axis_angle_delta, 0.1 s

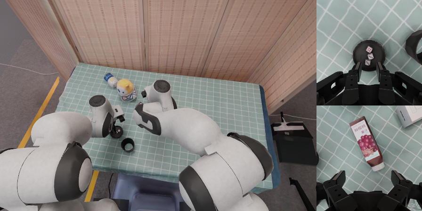R 515 36 135, 12 14 -98, 45 -89 -7, 85. L 428 260 72, -1 0 -100, -86 -51 0, 30. Camera 63 7 1041, 48 -1 -88, 3 -100 2

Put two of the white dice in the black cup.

right position: 1.2 -1.1 0.1; rotation: 0.31 -0.29 0.91 1.6; gripper: 8.5
left position: 0.0 -0.1 -1.0; rotation: -0.03 -0.15 0.99 0.9; gripper: 3.0
